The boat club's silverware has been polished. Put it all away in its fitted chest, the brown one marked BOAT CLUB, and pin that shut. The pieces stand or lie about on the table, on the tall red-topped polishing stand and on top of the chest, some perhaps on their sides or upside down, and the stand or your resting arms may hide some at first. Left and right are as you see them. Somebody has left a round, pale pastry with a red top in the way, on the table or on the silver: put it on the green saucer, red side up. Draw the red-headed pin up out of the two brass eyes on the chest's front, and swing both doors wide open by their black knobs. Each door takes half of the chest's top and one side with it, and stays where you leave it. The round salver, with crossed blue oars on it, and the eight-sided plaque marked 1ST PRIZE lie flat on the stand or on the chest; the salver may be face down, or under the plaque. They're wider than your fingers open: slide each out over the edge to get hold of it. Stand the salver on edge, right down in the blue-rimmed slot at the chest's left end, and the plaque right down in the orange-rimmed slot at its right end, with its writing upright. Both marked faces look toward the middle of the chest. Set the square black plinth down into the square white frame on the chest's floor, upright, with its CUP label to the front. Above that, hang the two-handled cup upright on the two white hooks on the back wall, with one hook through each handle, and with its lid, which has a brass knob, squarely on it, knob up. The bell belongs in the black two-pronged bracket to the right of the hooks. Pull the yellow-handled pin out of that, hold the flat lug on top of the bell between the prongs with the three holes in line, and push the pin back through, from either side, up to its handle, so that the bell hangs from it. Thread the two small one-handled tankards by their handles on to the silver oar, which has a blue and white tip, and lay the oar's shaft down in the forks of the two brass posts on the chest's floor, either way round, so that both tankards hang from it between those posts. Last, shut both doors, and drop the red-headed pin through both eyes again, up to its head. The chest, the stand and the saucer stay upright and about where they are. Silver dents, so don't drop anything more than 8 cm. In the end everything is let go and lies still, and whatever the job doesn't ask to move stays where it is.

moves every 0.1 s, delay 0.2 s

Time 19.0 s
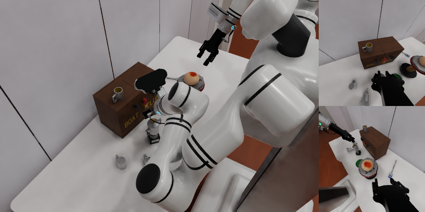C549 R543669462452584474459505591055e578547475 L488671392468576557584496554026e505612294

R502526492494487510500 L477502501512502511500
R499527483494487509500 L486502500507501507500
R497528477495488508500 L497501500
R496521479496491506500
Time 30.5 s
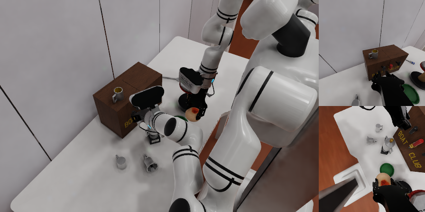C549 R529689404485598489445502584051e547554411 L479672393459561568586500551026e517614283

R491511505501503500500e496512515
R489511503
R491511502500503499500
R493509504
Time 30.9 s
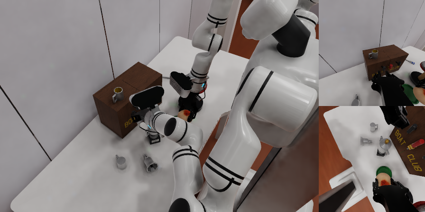C549 R523695406485598490449501586051e544560420 L479672393459561568586500551026e517614283

R493507504500502500500
R494505503
R496505501501501500500
R497505501
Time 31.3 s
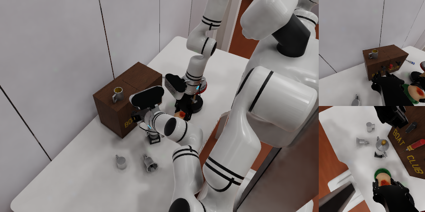C549 R520697407485598491451501587051e543564425 L479672393459561568586500551026e517614283

R497505500500501500500e499509511
R497505501e500509512
R497503503
hold
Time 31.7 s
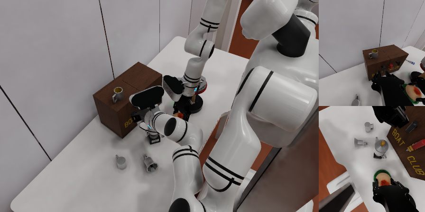C549 R518699407485598491451500587051e543567427 L479672393459561568586500551026e517614283

hold
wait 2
R501505501
R501508501
R503509500
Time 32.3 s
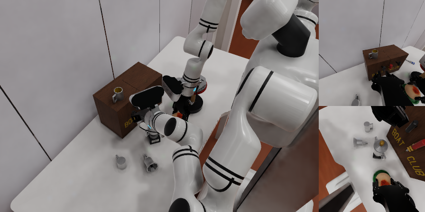C549 R517700407484598492452500588051e543568429 L479672393459561568586500551026e517614283

R502508499
R502508500
R502506500
R502506500
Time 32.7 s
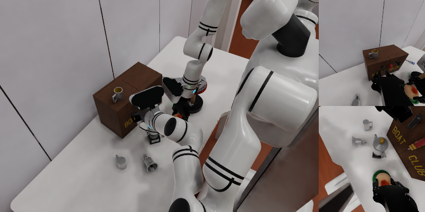C549 R518703408484598492452500588051e542571428 L479672393459561568586500551026e517614283

R501507499
R502505499
R502502499
hold
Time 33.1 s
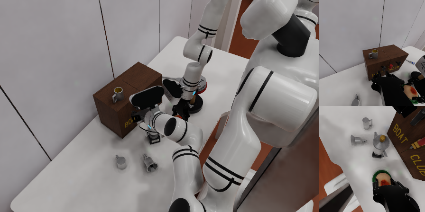C549 R518705408484598492452500588051e542572428 L479672393459561568586500551026e517614283

hold
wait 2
R501501500500500499514
R500501500500500499512
R500500501500501500508
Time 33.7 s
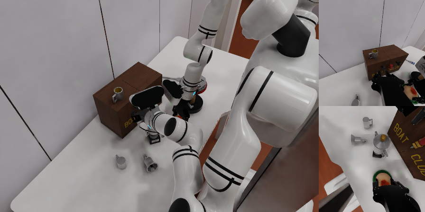C549 R518705407485599491451500587054e542573428 L479672393459561568586500551026e517614283

Re500498496
hold
hold
hold
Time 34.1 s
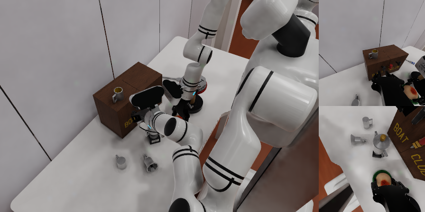C549 R518705408485598492452500588062e542573428 L479672393459561568586500551026e517614283

R501491501
R502482502
R500477502
R499477502
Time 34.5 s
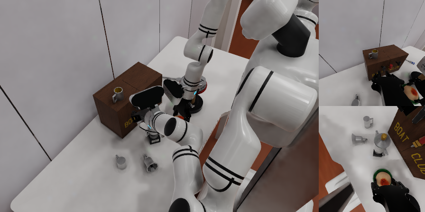C549 R520702408486599492452500588062e543570428 L479672393459561568586500551026e517614283

R499486501
R497495501
hold
hold
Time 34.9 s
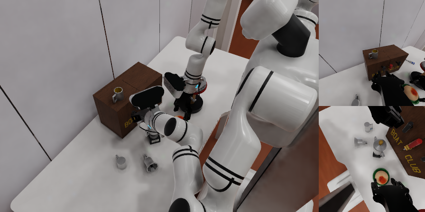C549 R520697408485599492452500588062e543564428 L479672393459561568586500551026e517615284

R489497510499506503465 L508503512502498502500
R478495519497512506466 L516506525505495503500
R481495515498509505478 L516505523506495501500
R483493511498508505494 L514504523506495502500
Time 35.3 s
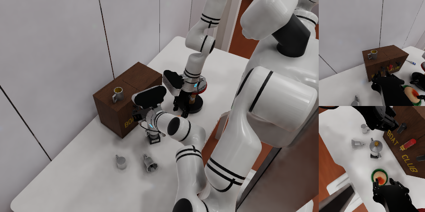C549 R515696413481598491460500592033e543563427 L482673398455557569584501554026e523621287

R479489515497511507500 L516507526506494504500
R485492511498508505500 L516504523506495501500
R486485506498508506500 L507499511503497500500e511508510
R483476510498511509500 L501499502e497501502
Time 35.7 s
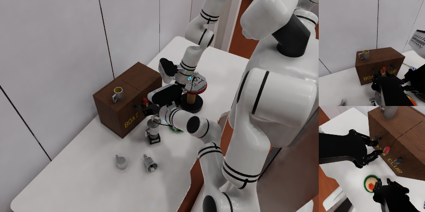C549 R508693418472596491472501596027e544561422 L487675407449550570581500559026e537632295

R486482505499507507500
R490481501500505506500 L499501499
R492476504500507507500
R489475503500507508500
